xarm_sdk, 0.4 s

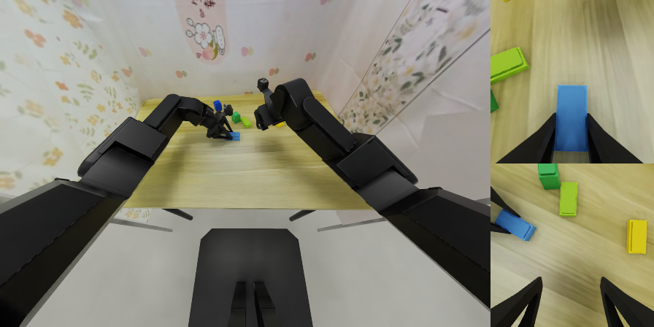R 602 -50 106, 38 22 -90, 50 -87 0, 60. L 620 90 22, 1 -67 -74, -100 0 -1, 30. Base. Camera 220 24 466, 50 0 -86, 0 -100 0
right.set_servo_cartesian([602.1, -49.6, 106.3, -179.9, -26.0, 29.9])
right.set_gripper_position(511)
left.set_servo_cartesian([620.3, 89.9, 21.8, -179.4, -42.4, -90.4])
left.set_gripper_position(256)
base.move(0.0, 0.0, 0.0)

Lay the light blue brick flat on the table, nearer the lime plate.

right.set_servo_cartesian([602.0, -49.8, 106.0, -179.8, -25.9, 29.8])
right.set_gripper_position(505)
left.set_servo_cartesian([619.6, 83.4, 20.1, -179.6, -42.8, -90.8])
left.set_gripper_position(207)
